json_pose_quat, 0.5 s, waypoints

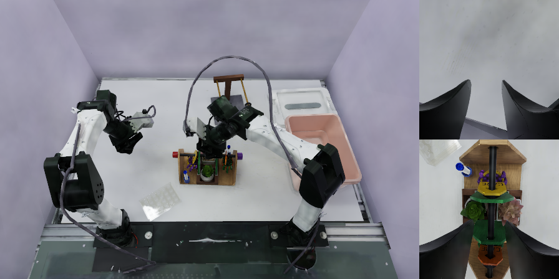R 259 12 157, 1 61 -79, 100 -2 0, 44. L 300 307 120, 16 -31 -94, -87 -49 1, 45. Camera -174 6 948, 52 0 -86, 0 -100 0
{"right": {"position": [0.259, 0.012, 0.157], "rotation": [0.227, -0.675, -0.663, -0.231], "gripper": 0.044}, "left": {"position": [0.300, 0.307, 0.120], "rotation": [0.093, 0.851, -0.495, 0.150], "gripper": 0.045}}

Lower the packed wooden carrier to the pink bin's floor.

{"right": {"position": [0.260, 0.015, 0.159], "rotation": [0.224, -0.676, -0.661, -0.237], "gripper": 0.045}, "left": {"position": [0.301, 0.305, 0.122], "rotation": [0.096, 0.848, -0.497, 0.155]}}
